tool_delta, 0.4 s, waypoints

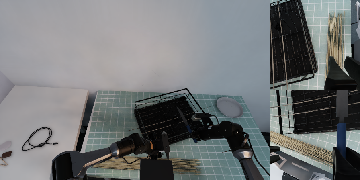R 301 705 277, -30 92 26, 94 25 21, 15. L 129 742 211, 56 82 12, 4 11 -99, 22. Camera 925, 0 77 63, 100 0 0

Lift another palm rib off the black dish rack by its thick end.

R493380528503496484485 L381448436500506485501
